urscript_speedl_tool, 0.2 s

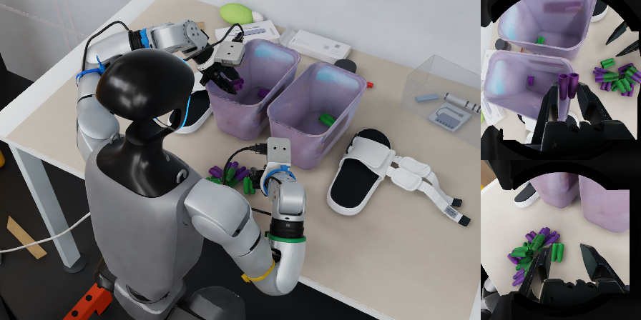R 54 867 762, -20 58 79, 97 20 10, 46. L -10 746 914, 61 79 -1, -30 23 -93, 25. Camera 929, 0 74 68, 100 0 0

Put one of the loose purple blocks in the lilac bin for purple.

speedl(in_tool([-0.043, -0.049, 0.014, -0.38, -0.41, -0.29]), a=5) # right
rq_move(116) # right
speedl(in_tool([-0.058, -0.149, 0.109, 0.56, -0.15, -1.09]), a=5) # left
rq_move(255) # left
